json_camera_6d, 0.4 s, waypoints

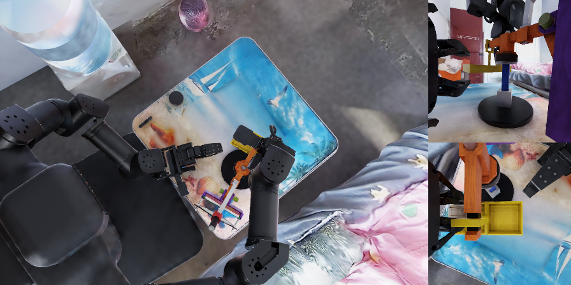R 173 42 1361, 0 7 100, 51 -86 6, 25. L 18 18 1395, 97 -24 4, -1 12 99, 50. Camera 1497, 0 -12 -99
{"right": {"position": [0.173, 0.042, 1.361], "rotation": [-0.861, -0.508, 0.033, 0.509, -0.859, 0.062], "gripper": 0.025}, "left": {"position": [0.018, 0.018, 1.395], "rotation": [0.245, 0.962, -0.118, -0.009, 0.124, 0.992], "gripper": 0.050}}

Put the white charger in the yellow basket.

{"right": {"position": [0.173, 0.043, 1.367], "rotation": [-0.863, -0.505, 0.033, 0.506, -0.860, 0.063], "gripper": 0.000}, "left": {"position": [0.018, 0.019, 1.394], "rotation": [0.235, 0.965, -0.115, -0.011, 0.121, 0.993], "gripper": 0.050}}
